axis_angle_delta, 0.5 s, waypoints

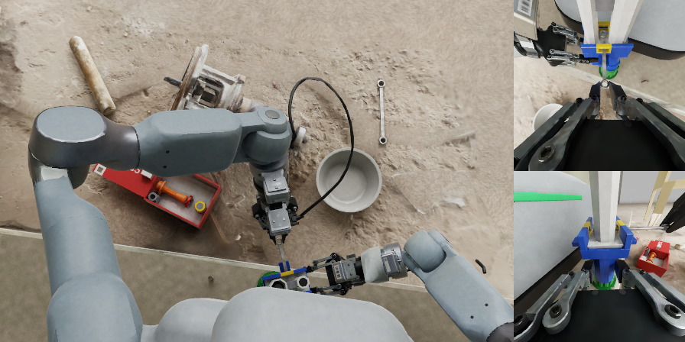R 139 -34 222, -33 90 -30, 94 35 2, 34. L 225 13 279, -54 -19 -82, -34 94 1, 15. Camera 100 44 1551, 21 3 -98, 14 -99 0

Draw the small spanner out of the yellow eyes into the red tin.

right position: 0.0 0.0 0.0; rotation: 0.98 0.01 -0.22 0.1; gripper: 0.0
left position: 1.4 0.5 0.0; rotation: -0.35 -0.92 -0.19 0.1; gripper: 0.0
